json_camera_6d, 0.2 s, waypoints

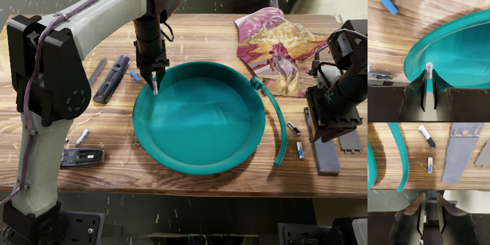R 310 31 531, 2 44 90, 100 1 -3, 22. L -80 -105 635, -1 49 87, 99 -9 7, 9. Camera 599, -2 -43 -90
{"right": {"position": [0.310, 0.031, 0.531], "rotation": [0.016, -0.899, 0.438, 1.000, 0.005, -0.025], "gripper": 0.022}, "left": {"position": [-0.080, -0.105, 0.635], "rotation": [-0.112, -0.867, 0.485, 0.994, -0.091, 0.068], "gripper": 0.009}}

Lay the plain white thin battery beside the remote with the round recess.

{"right": {"position": [0.310, 0.031, 0.531], "rotation": [0.015, -0.899, 0.438, 1.000, 0.005, -0.025], "gripper": 0.022}, "left": {"position": [-0.114, -0.125, 0.622], "rotation": [0.055, -0.901, 0.430, 0.998, 0.039, -0.048], "gripper": 0.000}}
